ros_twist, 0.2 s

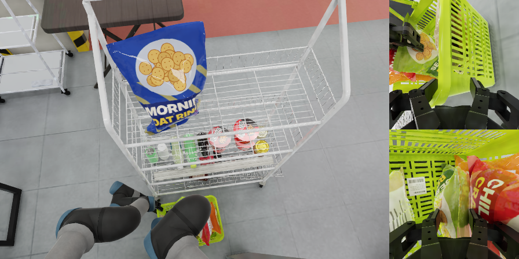R 256 4 173, -1 -51 -86, -2 -86 51, 42. L 364 171 157, -44 -69 -57, 0 64 -77, 50. Camera 152 1 1651, 42 -7 -91, -15 -99 1

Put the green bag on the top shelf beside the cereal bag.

right_twist: {linear: {x: 0.001, y: -0.002, z: -0.005}, angular: {x: 0.00, y: 0.00, z: 0.01}}
right_gripper: {position: 0.043}
left_twist: {linear: {x: 0.000, y: 0.000, z: 0.000}, angular: {x: 0.00, y: 0.00, z: 0.00}}
left_gripper: {position: 0.050}
